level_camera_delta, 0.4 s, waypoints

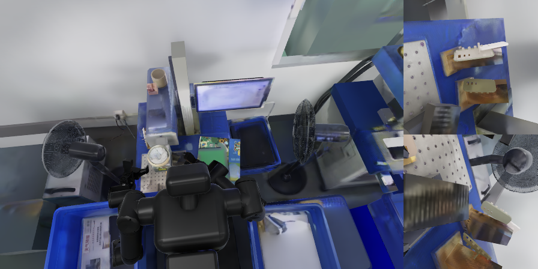R -177 1312 496, -81 44 38, 43 0 90, 91. L -414 1280 468, 16 57 81, 98 -2 -18, 107. Camera 1384, -2 89 46, 100 2 0

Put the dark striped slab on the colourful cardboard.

R474513512500500500499
